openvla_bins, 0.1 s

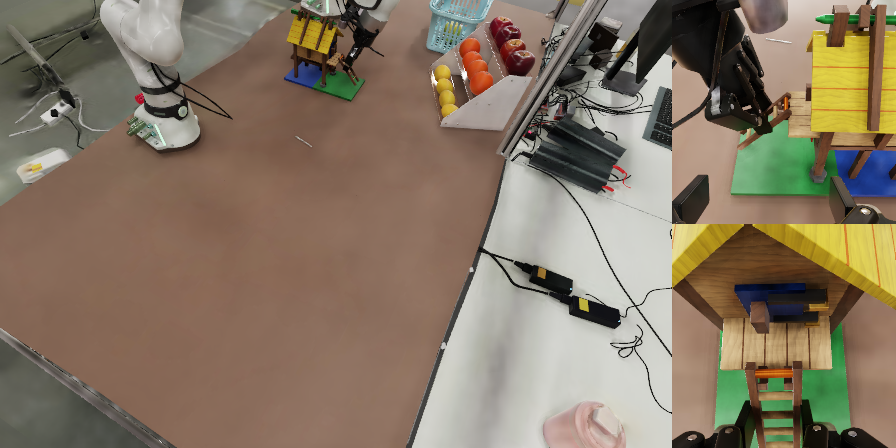R 48 -597 1359, -38 40 83, 41 -74 54, 35. L 87 -745 1372, -35 93 12, -91 -37 19, 89. Camera 862, 6 -57 -82

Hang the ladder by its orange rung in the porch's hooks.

128 128 128 128 128 128 68 128 128 128 128 128 128 254
